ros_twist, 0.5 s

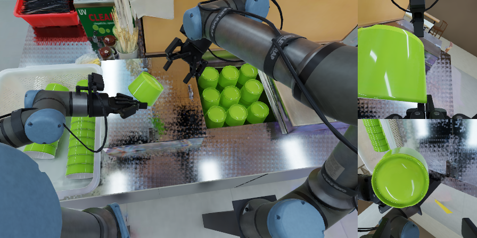R 482 -66 323, -52 62 -59, -16 -75 -64, 87. L 414 48 269, 8 -94 -32, -86 -23 46, 5. Camera 62 15 878, 42 -12 -90, -14 -99 6

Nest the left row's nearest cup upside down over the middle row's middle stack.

right_twist: {linear: {x: -0.004, y: 0.021, z: 0.006}, angular: {x: 0.03, y: -0.01, z: 0.05}}
right_gripper: {position: 0.088}
left_twist: {linear: {x: 0.013, y: -0.032, z: 0.002}, angular: {x: -0.03, y: -0.06, z: -0.08}}
left_gripper: {position: 0.000}
